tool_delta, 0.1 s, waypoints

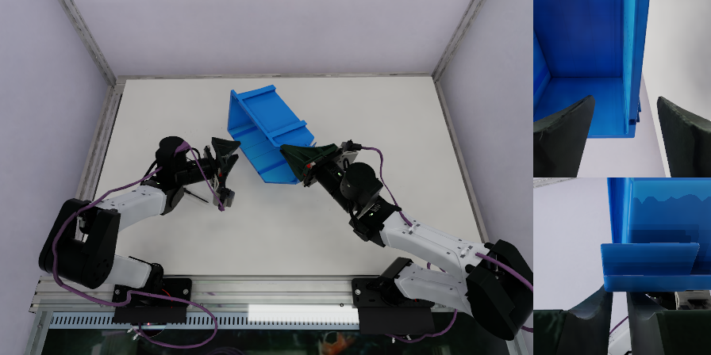R 33 669 442, -60 -2 80, -18 98 -10, 11. L -99 786 512, 90 22 37, -19 97 -11, 56. Camera 942, -2 88 48, 100 2 0

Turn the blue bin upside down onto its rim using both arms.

R483524503496506474489 L503488472481501482501
